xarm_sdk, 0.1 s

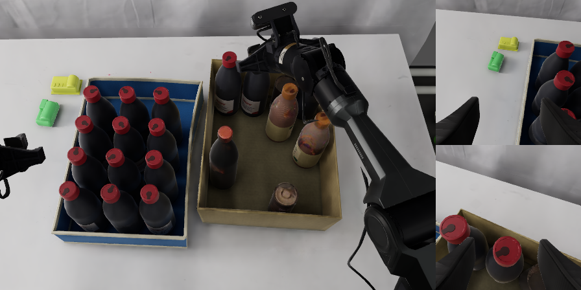R 532 -114 245, 72 24 -65, 33 -94 2, 53. L 295 335 302, 76 10 -65, 12 -99 0, 54. Camera -3 0 865, 46 -2 -89, -2 -100 1
right.set_servo_cartesian([531.6, -113.6, 245.5, 178.6, -49.3, 20.3])
right.set_gripper_position(450)
left.set_servo_cartesian([294.8, 334.9, 302.1, -179.7, -49.7, 6.9])
left.set_gripper_position(458)

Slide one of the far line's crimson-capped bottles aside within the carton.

right.set_servo_cartesian([530.7, -114.6, 224.7, 179.9, -46.8, 19.2])
right.set_gripper_position(464)
left.set_servo_cartesian([294.5, 334.7, 302.1, -179.7, -49.7, 6.9])
left.set_gripper_position(464)
